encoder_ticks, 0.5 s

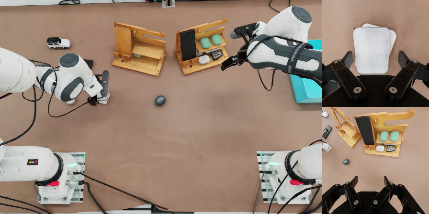R joints 3 -13 25 -145 31 142 -19, 416 -258 217, 8 32 -95, 41 -87 -26, 88. L joints 2 8 -20 -157 10 164 62, 364 378 34, 0 1 -100, -100 3 0, 84. Camera -48 26 1045, 32 2 -95, -1 -100 -3
2078,1903,2336,401,2399,3664,1826,88,2066,2137,1815,261,2167,3918,2754,84

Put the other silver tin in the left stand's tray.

2078,1903,2336,401,2399,3664,1826,88,2058,2163,1829,275,2193,3929,2740,43
